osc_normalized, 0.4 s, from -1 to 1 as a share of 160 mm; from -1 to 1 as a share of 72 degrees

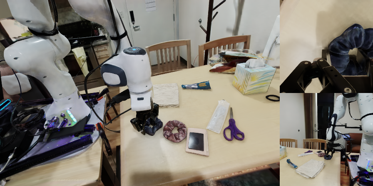R 336 -181 17, -1 0 -100, 84 55 -1, 57. Camera 304 -603 471, 6 84 -53, 97 -17 -17

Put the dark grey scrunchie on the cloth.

[-0.003, 0.000, 0.002, -0.001, -0.002, 0.001, 0.61]
